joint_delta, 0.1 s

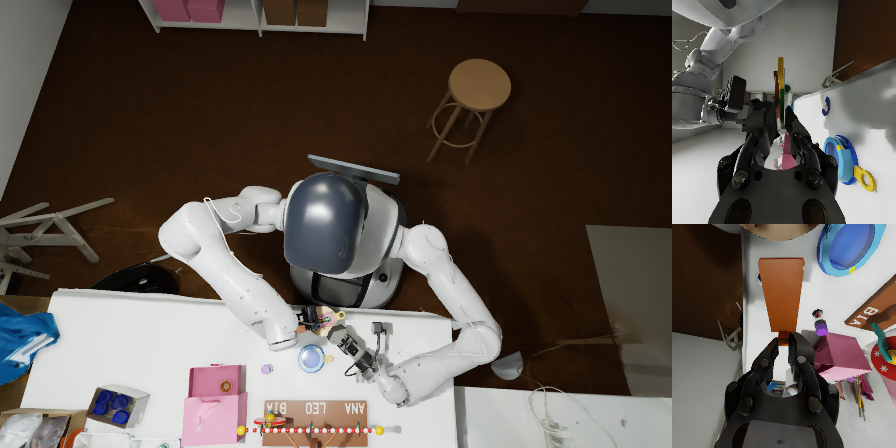R joints -113 75 138 -111 15 -50 57, 329 -110 155, 6 -16 -98, 86 51 -3, 13. L joints -2 -42 27 -93 92 33 74, 276 54 128, -47 -88 6, -6 -3 -100, 6. Camera 328 77 1340, -31 -8 -95, -25 97 0

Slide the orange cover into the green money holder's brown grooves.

R475492526504513508534487 L500500500500500500500494
